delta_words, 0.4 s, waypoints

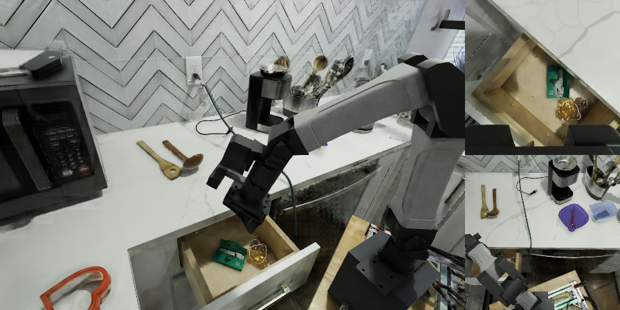R 72 446 375, -30 95 8, 33 2 95, 17. Camera 474, 3 53 85, 100 -5 0

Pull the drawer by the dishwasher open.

R left 9 down 87 near 4 tipaway 1 cw 2 tipleft 1 open 1
